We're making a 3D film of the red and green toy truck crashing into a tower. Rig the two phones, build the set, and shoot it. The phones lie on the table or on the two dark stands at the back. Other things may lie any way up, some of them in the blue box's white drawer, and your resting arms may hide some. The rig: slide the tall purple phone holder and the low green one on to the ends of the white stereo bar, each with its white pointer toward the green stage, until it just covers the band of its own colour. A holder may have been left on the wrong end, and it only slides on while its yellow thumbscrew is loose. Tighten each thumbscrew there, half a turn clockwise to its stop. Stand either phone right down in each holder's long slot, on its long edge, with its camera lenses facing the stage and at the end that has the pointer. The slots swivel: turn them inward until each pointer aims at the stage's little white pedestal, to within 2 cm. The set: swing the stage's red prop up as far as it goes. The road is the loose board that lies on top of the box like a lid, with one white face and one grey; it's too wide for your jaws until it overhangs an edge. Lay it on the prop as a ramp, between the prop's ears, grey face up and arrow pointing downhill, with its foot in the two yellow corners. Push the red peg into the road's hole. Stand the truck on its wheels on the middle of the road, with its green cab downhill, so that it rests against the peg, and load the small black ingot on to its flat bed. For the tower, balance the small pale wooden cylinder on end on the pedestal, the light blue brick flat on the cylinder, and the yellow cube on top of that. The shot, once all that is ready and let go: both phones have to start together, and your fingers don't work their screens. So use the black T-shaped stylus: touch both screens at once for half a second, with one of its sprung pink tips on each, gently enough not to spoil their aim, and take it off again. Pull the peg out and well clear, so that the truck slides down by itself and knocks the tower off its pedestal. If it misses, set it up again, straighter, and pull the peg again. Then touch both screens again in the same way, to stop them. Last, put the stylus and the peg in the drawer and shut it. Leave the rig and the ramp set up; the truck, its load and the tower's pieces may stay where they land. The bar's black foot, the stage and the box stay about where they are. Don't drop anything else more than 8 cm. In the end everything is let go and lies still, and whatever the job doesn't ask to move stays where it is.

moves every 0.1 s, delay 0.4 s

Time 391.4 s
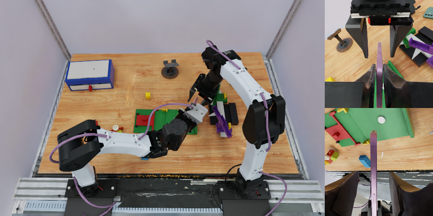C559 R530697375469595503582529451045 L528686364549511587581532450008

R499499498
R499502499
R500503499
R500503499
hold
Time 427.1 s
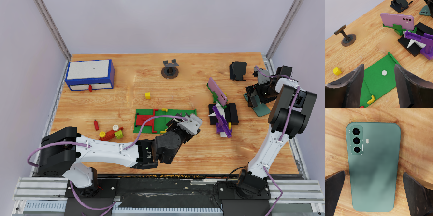C559 R613735401482587546593499537087 L521680351549511587581532451042

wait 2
R501499500500501500460
R501499500500501500460
R501499500500501499460
R500499500500500499460
R500499500500500499460
R501499500500501499460
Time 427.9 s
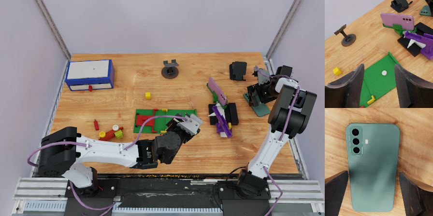C559 R613735401482587546593499537070 L521680351549511587581532451042

R499490495498501501490
R497481490495501502490
R494471490495502501490
R491461492496503501490
R484452492498503501490
R476445493499503501490
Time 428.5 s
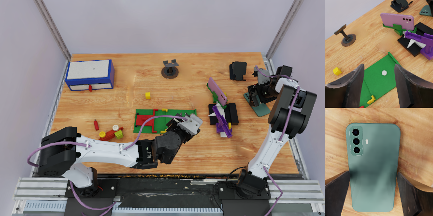C559 R613735400482588544593501537071 L521680351549511587581532451042

R468442493
R465443493499501500490
R466448492
R467450492499502500490
R468451491499503500490
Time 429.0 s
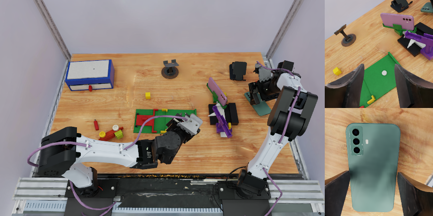C559 R609724397483590540594503533071 L521680351549511587581532451042

R467450491499503500490
R476459493
R474460493501503500490
R473460492501503500490
R467456492501503499490
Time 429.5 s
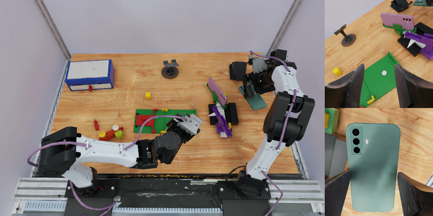C559 R596708396484591538595503532071 L521680351549511587581532451042

R473460495
R472461495503502499490
R471462494503503499490
R465460495503504499490
R471465496503503500490
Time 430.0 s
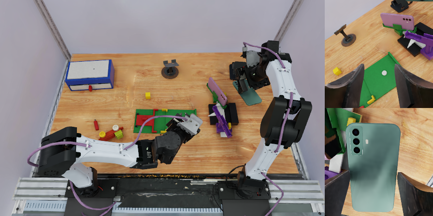C559 R587699395486591538595502531071 L521680351549511587581532451042

R469467496505503500490
R468470496505504500490
R460470497505503500490
R465471498506502500490
R465476499506503501490
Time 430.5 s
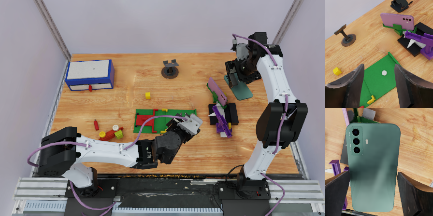C559 R575690395488591540596501528071 L521680351549511587581532451042

R465483497505504501490
R459485498506504501490
R465485499506502501490
R465490500506502501490
R466495502506503501490
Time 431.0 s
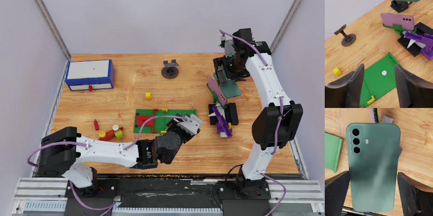C559 R563687395488590541596500527071 L521680351549511587581532451042

R460499502507503501490
R465501502506502501490
R466509499503502501490
R469513499502502500490
R464519497501501500490
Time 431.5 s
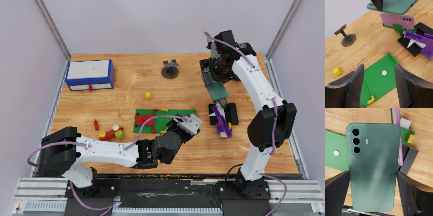C559 R548686393488590543596500527071 L521680351549511587581532451042

R471517498
R474520498499500499490
R477521499499500498490
R483516500 L486496496501498507500
R488512500 L472492492503496515500
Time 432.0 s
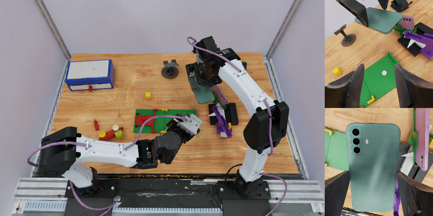C559 R533691389486590542596501529071 L521680351549511587581532451042

R494507502 L471491492503496515500
R498504504 L467481490505496514500
R498504504 L465478491506496514500
R498504504 L464475488508496516500
R498504503 L465468487510496516500
